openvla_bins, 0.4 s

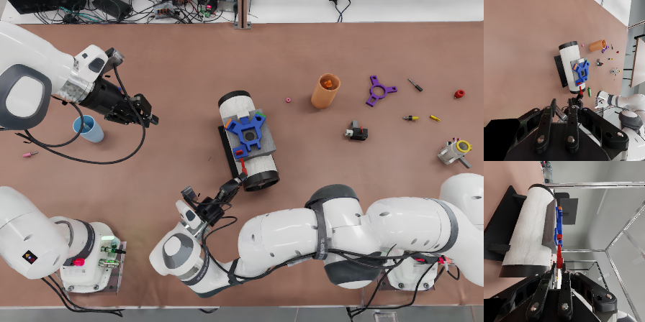R 3 53 891, 68 -69 25, -1 -35 -93, 15. L -241 -103 751, 53 29 79, 84 -20 -50, 27. Camera 1038, 0 -35 -94

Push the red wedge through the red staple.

127 123 129 127 127 126 0 128 128 128 128 128 128 83
